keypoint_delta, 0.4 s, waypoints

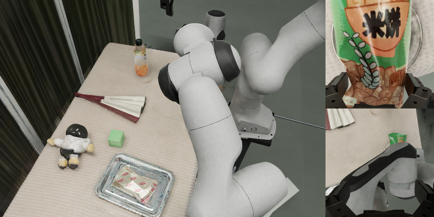R 44 473 804, 11 98 19, 46 -22 86, 85. L 214 926 947, 2 100 -1, 52 0 85, 74. Camera 987, 0 78 62, 100 0 0

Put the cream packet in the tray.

R502500500498500499498501499 L500521509492500503496499501
